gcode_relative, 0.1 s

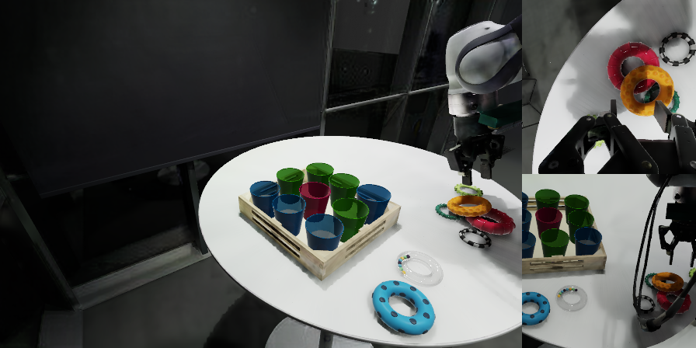R 506 -173 101, -33 -5 -94, 28 95 -15, 50. Camera 286 563 448, 76 -42 -49, -51 -86 -4

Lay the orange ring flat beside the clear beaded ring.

G91 G1 X-1.1 Y-0.9 Z-6.6 A-0.4 B-0.3 C0.1 S50.2
